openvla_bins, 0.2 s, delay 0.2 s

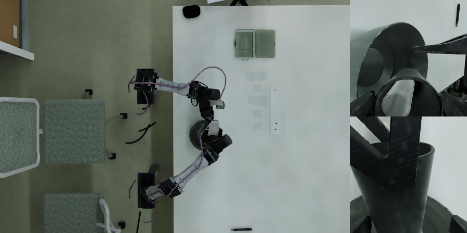R 193 58 1821, 0 -63 78, 100 1 2, 57. L 185 3 1798, 33 74 59, 4 62 -79, 49. Camera 1987, -1 2 -100

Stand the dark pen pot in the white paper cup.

125 149 125 123 124 153 166 121 111 131 156 130 131 127
